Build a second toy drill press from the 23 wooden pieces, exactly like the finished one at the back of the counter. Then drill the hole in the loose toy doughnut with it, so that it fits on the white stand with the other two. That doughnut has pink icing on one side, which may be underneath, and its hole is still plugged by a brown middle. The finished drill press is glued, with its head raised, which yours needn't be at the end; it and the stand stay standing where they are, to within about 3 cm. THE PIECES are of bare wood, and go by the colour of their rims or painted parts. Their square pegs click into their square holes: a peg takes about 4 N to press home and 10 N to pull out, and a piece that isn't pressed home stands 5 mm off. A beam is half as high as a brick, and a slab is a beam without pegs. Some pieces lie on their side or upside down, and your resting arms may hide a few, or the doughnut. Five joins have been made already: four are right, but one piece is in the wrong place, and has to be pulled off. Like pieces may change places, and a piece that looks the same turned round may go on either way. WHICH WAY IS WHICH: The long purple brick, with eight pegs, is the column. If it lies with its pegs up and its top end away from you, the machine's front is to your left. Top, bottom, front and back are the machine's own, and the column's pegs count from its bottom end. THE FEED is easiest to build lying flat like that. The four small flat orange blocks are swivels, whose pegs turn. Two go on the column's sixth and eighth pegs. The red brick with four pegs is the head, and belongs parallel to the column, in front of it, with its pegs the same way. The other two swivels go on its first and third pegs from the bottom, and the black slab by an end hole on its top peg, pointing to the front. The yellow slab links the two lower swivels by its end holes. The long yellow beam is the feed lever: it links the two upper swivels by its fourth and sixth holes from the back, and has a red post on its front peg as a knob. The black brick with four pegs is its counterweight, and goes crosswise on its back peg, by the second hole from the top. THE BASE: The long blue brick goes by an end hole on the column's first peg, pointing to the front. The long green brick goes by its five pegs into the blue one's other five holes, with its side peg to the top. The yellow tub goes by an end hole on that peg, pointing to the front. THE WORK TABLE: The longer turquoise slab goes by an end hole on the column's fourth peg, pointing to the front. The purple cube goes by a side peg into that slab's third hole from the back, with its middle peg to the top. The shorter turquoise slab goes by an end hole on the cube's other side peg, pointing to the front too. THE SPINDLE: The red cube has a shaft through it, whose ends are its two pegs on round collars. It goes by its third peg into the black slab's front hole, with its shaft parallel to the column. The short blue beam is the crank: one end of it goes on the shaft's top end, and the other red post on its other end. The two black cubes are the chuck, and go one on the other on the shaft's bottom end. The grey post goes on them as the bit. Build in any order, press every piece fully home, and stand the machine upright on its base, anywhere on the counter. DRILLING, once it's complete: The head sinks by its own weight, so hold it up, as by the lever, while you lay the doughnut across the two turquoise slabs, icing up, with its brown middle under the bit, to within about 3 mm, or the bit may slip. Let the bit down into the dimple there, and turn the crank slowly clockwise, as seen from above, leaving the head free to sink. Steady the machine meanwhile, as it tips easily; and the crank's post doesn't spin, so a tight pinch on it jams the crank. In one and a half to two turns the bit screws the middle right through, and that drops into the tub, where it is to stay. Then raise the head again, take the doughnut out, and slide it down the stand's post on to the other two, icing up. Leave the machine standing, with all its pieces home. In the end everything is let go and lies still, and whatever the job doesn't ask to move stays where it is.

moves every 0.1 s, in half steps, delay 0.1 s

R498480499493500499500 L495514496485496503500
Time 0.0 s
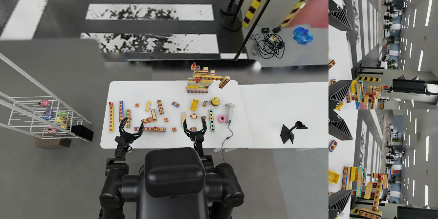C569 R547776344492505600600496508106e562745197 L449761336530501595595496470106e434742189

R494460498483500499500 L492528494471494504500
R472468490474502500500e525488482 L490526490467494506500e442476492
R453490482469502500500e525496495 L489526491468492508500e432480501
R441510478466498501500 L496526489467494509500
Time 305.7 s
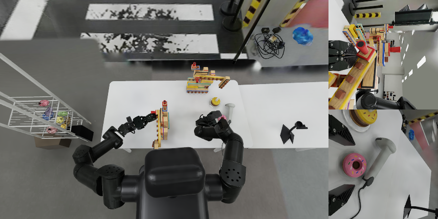C569 R613825354575558530538499407089e585723292 L486771344589500545545500411000e393726256

hold
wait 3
R513512506
R527522511499502502500
R529522508
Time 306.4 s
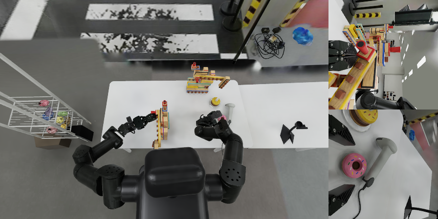C569 R615827354575559530538499407089e585724291 L486771344589500545545500411000e393726256

R524516509
R521516506
R523516506
R517512504
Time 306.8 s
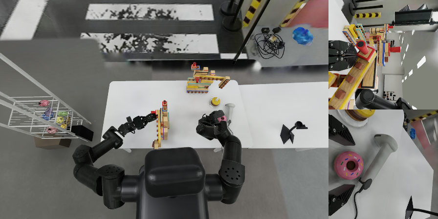C569 R620831356575559529537499407089e583727290 L486771344589500545545500411000e393726256

R512508502
R504504501500500500460
R502500501500500500460
R500500500500500500460
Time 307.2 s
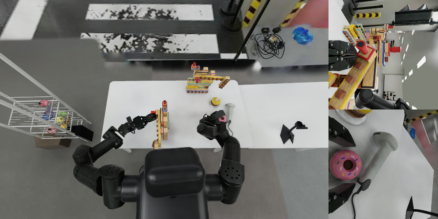C569 R622832357575559529537499407078e582729289 L486771344589500545545500411000e393726256

R500500500500500500460
R500500500500500500460
R500500500500500500460
R494482501500494500490
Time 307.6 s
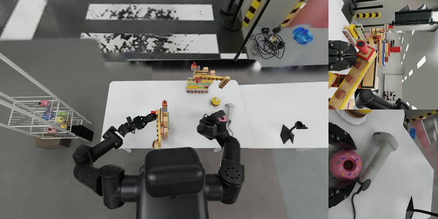C569 R622832357575559529537499407071e583728289 L486771344589500545545500411000e393726256

R489462501500488500490
R473464501500476500490
R459476500502466501490
R453486495500464500490e542478493
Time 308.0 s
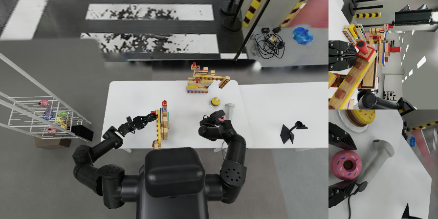C569 R617827357571559539548500412071e590723290 L486771344589500545545500411000e393726256

R454488493498464499490
R457486493500466500490
R454486493500464500490
R455486495500464500490
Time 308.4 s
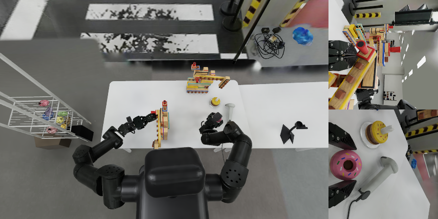C569 R607824357558559557570500428071e597718290 L486771344589500545545500411000e393726256

R455486495498464499490
R457484496498464499490
R454484496500464500490
R455486495500466500490e525480495
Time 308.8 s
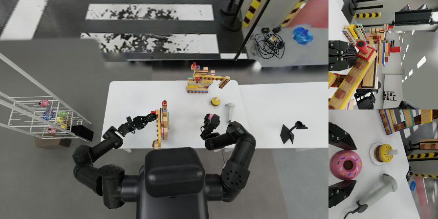C569 R596821356541559570586500450071e601714290 L486771344589500545545500411000e393726256

R455488495498464499490e525480492
R458488494498466499490
R457486496500466500490
R455484495500464500490
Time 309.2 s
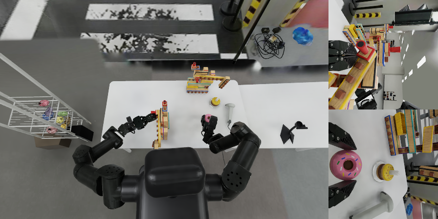C569 R586818356521559578597500474071e605709290 L486771344589500545545500411000e393726256

R458484494500464500490
R457486496500464500490
R457486496501466498490
R457486496501466498490
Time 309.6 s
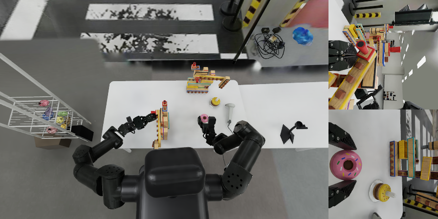C569 R576816355499559581600501500071e607705290 L486771344589500545545500411000e393726256

R454486496498464499490e523478491
R454484496498464499490e527478486
R459480500503466500490
R453482501503466500490
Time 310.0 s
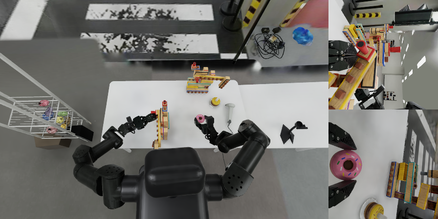C569 R565813353478559577596500527071e610700289 L486771344589500545545500411000e393726256

R457486499501466498490
R453484498500464500490e512482494
R454484499500464500490e515484491
R459480503503466500490
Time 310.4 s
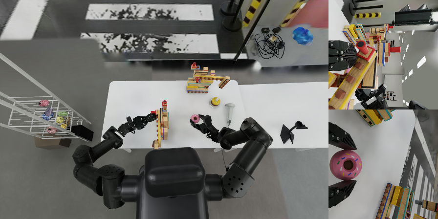C569 R554811351458560568585501552071e611697290 L486771344589500545545500411000e393726256

R455480505503466500490
R455484502501466498490
R454486499501464498490e495490506
R456484497501464498490e496494505
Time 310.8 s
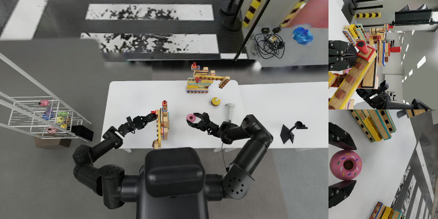C569 R544808350441559555569501572071e610694291 L486771344589500545545500411000e393726256

R456482503502466501490
R453482501502464501490
R452484502503464500490
R453484501503466500490
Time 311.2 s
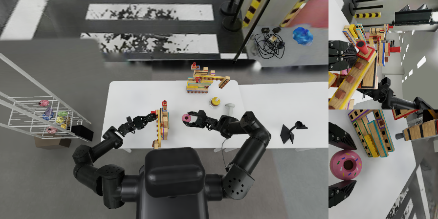C569 R534805349429559538547501588071e607693294 L486771344589500545545500411000e393726256

R453486501503466500490
R453486501503464500490
R453484501502464501490
R453486498500464500490
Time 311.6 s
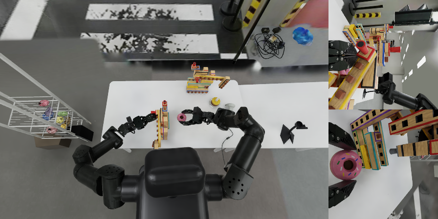C569 R525802348421559518523501597071e601693298 L486771344589500545545500411000e393726256

R452488499501464498490
R450488501503466500490e461524512
R450490501502466501490e460532511
R449494502502476501490
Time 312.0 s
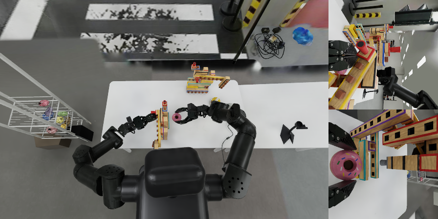C569 R515800346419559496496501600071e592696302 L486771344589500545545500411000e393726256

R445496504502486501490
R444498499500494500490
R449500500
R467500496
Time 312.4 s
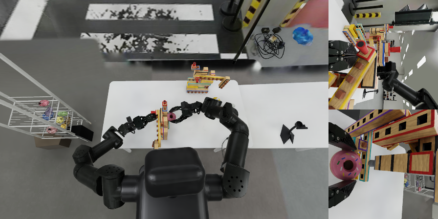C569 R504800346420559489487500599071e585699304 L486771344589500545545500411000e393726256

R473498499
R474498500
R473496499
R479498501
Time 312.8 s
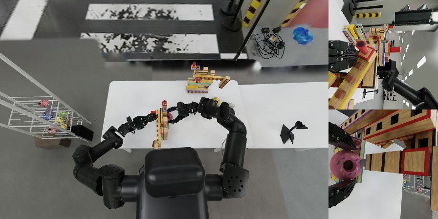C569 R499800346420559489487501599071e582699305 L486771344589500545545500411000e393726256

R486498501
R486498501
R486498501e501508498
R484498500e500508497
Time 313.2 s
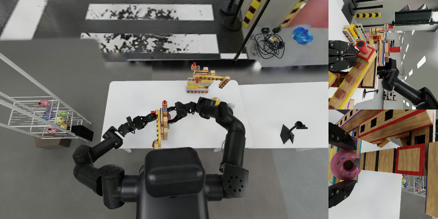C569 R495800346420559489486500599071e581699306 L486771344589500545545500411000e393726256

R483496502
R490500500
R494500498
hold
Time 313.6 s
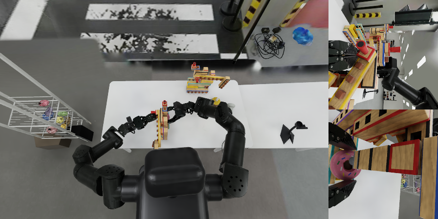C569 R493799346420559489487500599071e580700305 L486771344589500545545500411000e393726256

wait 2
R500500497
R501502496
R501504496
R501504498
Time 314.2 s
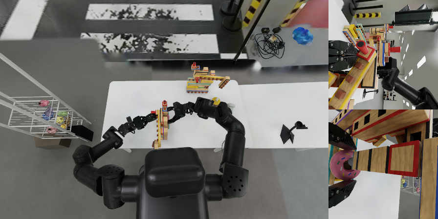C569 R493799345420559489487500599071e580700305 L486771344589500545545500411000e393726256

R501506498
R501506498
R503504500500498503514
R500500500500498503513
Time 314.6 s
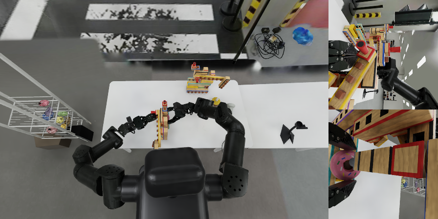C569 R493800345420559489487500599071e580701305 L486771344589500545545500411000e393726256

R502502501500500500511
R499500502500500500505
hold
hold
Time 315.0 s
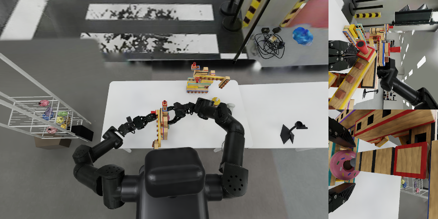C569 R493801345419558489486500599083e580702305 L486771344589500545545500411000e393726256

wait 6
R519486502 L500504503499498502500
R537472505 L500510503
R555460506502502504466 L500516500
R558456501500504510466 L500524500
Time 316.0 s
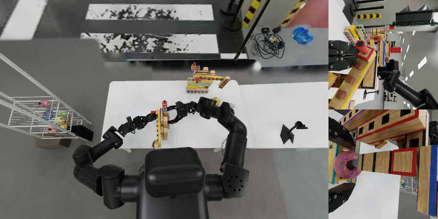C569 R497797346419557489486500599080e584699305 L486772345589501546546500411000e393727256

R555462496497504510472 L503526497
R543464476498504512488 L504526495
R534462455499504514500 L502526494
R531464446497504516500e567490465 L501526496
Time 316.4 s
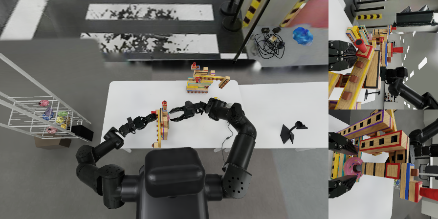C569 R507788343414550491489500599050e595696301 L486776345589501546546501411000e395729256

R522468441497506516500e564496462 L503522497
R512468438499506517500 L503516497
R510472431497504516500 L503512497
R508476429497504516500 L503512497
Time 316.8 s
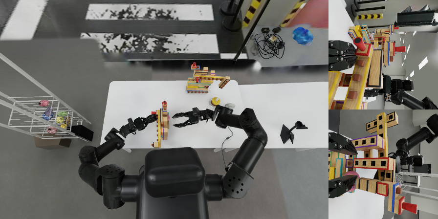C569 R511782331408540493492499600049e606694294 L486780345589501546546501411000e398731256

R504478429497504516500 L501512498
R502482440497504513500 L501510498
R488492454496504512500e519518477 L501510498
R473496463497504510500e507526485 L501512498
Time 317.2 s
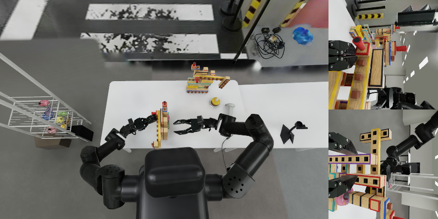C569 R511777319405530495495500600049e613695289 L486782345589501546546501411000e399732257

R468502476499502507500 L482508488
R469506490 L461504478497500503500
R481504498 L449492471489498517500
R494502498 L454476468483498527500
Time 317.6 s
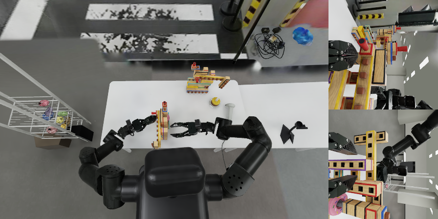C569 R506778315403526496496500600049e612699288 L481783342588505546546500411000e396729254

L467452465484502529500
L475442467486502530500
L481440469486502530500
L483436470484502529500
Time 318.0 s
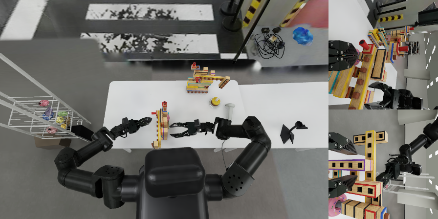C569 R505778315403526496496500600049e612699288 L472777336584530545547499412000e380709248

L490430481484500529500
L495424491489500530500
L507422503489500530500
L513424516488500531500
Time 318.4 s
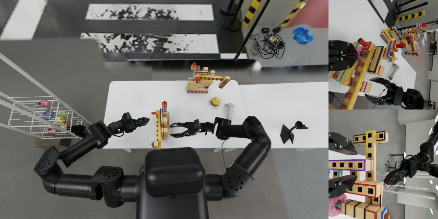C569 R505778315403526496496500600049e612699288 L469766331574554539548497413000e375693244

L524426527489502530500
L531428535490502528500
L536434542490502531500
L535438549490500531500e574522643
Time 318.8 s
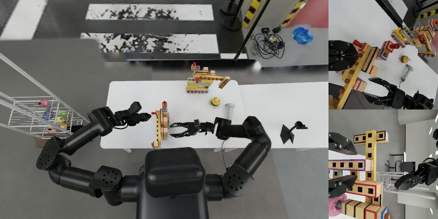C569 R505778315403526496496500600049e612699288 L473755334559574531549497413000e379693258

L538442552490500528500e592500644
L541446548487500528500
L538452549486500530500
L538456549486498530500
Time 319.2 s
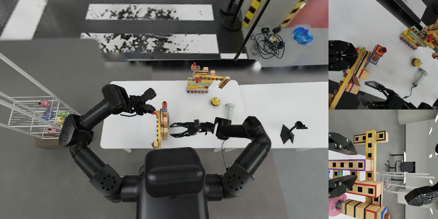C569 R505778315403526496496500600049e612699288 L480745343541588522549499413000e398691286

L533474548485496531500e607374572
L522488546486496533500
L509494530492498522500
L499512514497498510500
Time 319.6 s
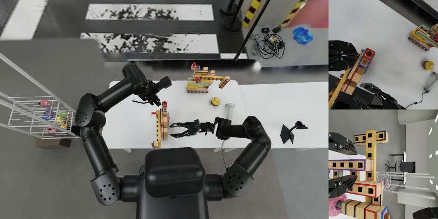C569 R505778315403526496496500600049e612699288 L488741350523597513550499413000e419672300

L493526505e501482498
L498530499e498480496
L493522499
L493514499
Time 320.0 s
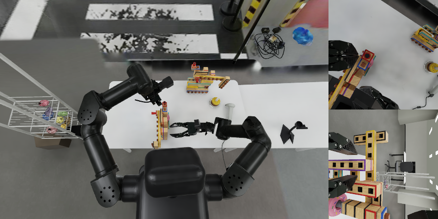C569 R505778315403526496496500600049e612699288 L488745352520597512551500414000e422668301

L498514499
L498516499e503478497
L498518499e504470495
L490516502
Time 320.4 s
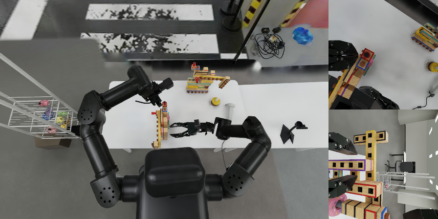C569 R505778315403526496496500600049e612699288 L488747351521597511551499414000e421667301

L494512501
L500506497
Le506488499
Le506488499
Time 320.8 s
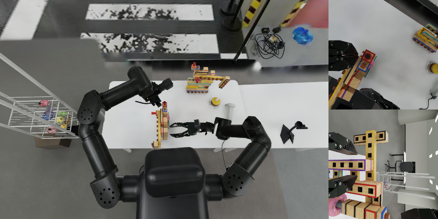C569 R505778315403526496496500600049e612699288 L488749351520597512551500414000e421665300

L496500502
hold
hold
hold
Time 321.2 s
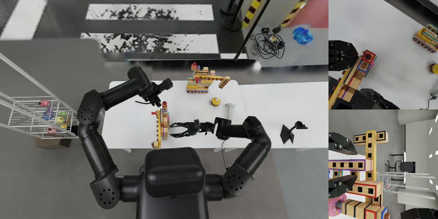C569 R505778315403526496496500600049e612699289 L487749352520597512551500414000e421664300

hold
R487504500
R474508500497500500500
R471506497
R476506501 Le507478498
R479506501 Le508474496
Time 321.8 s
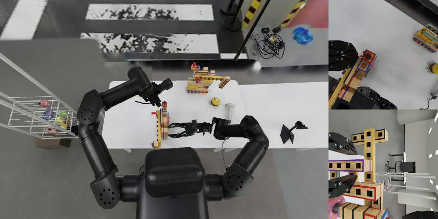C569 R501779314403526496496501600049e609700290 L488749351520597511551499414000e421663300

R479504501 L493500502
R483502502
R487502503
R493502502500500500460
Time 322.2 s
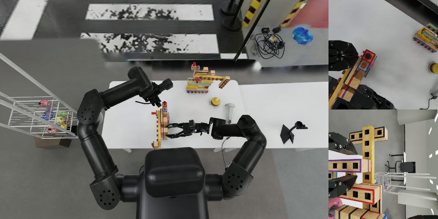C569 R498780314403526496496502600049e607701291 L487749351520597511551500414000e422661299

R496500502500500500460 Le507484498
R497498503500502500460 Le507486498
R499500502500500500469
R500500500500500500469
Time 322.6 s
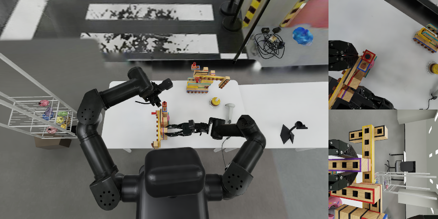C569 R497780314403526497497502600031e607702292 L487749352520597512551500414000e422659299

R500500500500500500469
R500502500
R500504500
L506502508500502503500
L511504514
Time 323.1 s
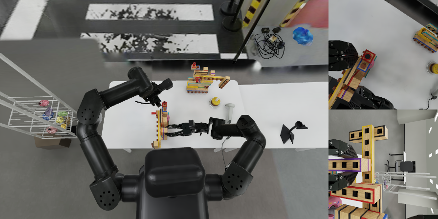C569 R497780314403526497497501600031e607702292 L488749352520597512550500414000e423659299

L515502517
L513502516
L516504513
L516504513
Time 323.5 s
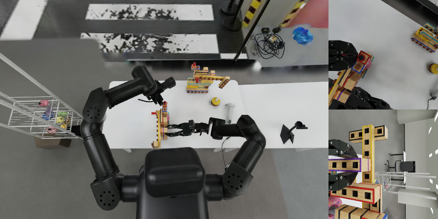C569 R497780314403525497497501600031e607702291 L491749354519598512550501413000e427659301

L520502511
L524502509
L529502506
L532504502
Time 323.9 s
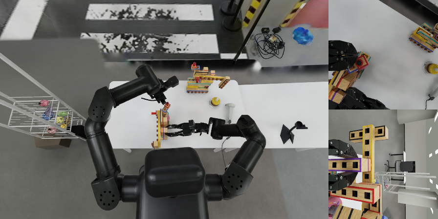C569 R497780314403525497497501600031e607702291 L495750356519598512550501413000e432659302

L532502502
L533502504
L530500501
L525500495
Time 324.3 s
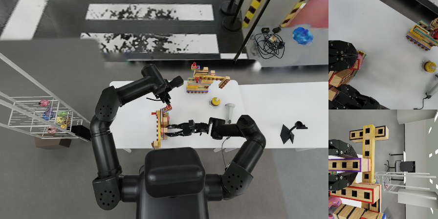C569 R497780314403525497497501600031e607702291 L502750356519598511550501413000e438660303

L519500490
L516502487
L512502482
L512502476
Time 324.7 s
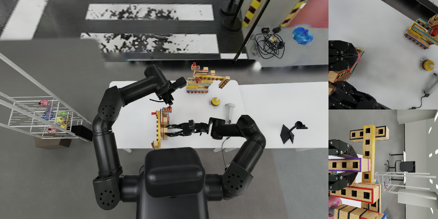C569 R497780314403525497497501600031e607702292 L506750354519598512550501414000e440660304

L506502474
L499502473
L497500472
L496500471
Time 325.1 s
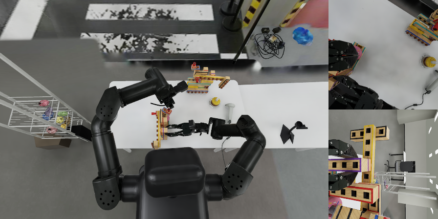C569 R497780314403525497497501600031e607702292 L507751349518598511550501413000e438660303

L494500472
L493498474
L491498477
L490500481
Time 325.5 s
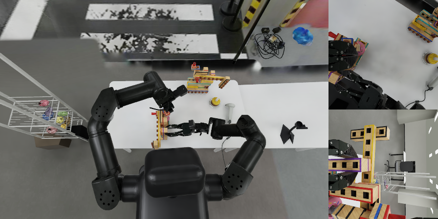C569 R497780314403525497497501600031e607702292 L506751342519598511550500413000e434660303

L492500491
L491500492
L488500493
L488500493
